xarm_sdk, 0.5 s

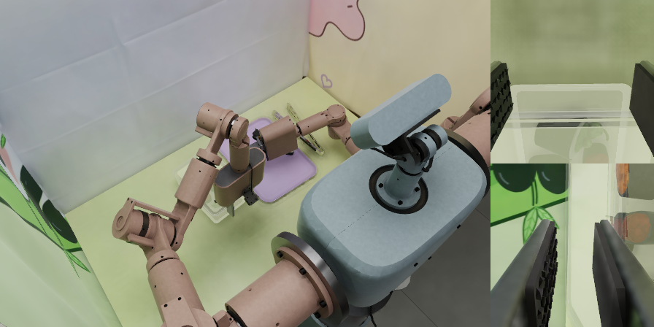R 483 -41 99, 27 94 -21, 2 -22 -97, 16. L 353 51 98, 0 1 -100, -7 100 1, 57. Camera -147 418 1180, 45 -35 -82, -61 -79 0
right.set_servo_cartesian([482.8, -40.7, 98.9, -102.2, -4.3, -15.1])
right.set_gripper_position(167)
left.set_servo_cartesian([352.8, 50.6, 97.7, 179.4, -0.1, -175.8])
left.set_gripper_position(592)

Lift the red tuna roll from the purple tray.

right.set_servo_cartesian([482.5, -38.2, 103.7, -103.6, -6.2, -12.8])
right.set_gripper_position(477)
left.set_servo_cartesian([352.8, 50.5, 97.7, 179.4, -0.1, -175.8])
